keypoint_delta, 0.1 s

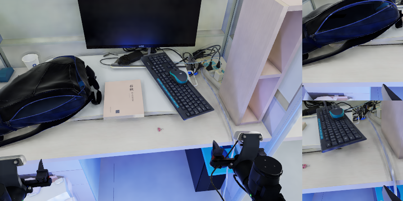R 243 587 413, -15 24 96, 98 15 12, 88. L -363 578 332, -21 25 95, 98 8 19, 88. Camera 735, 0 69 72, 100 0 0

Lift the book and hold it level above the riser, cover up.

R491500504540511505461498495 L508501507503495501502509501
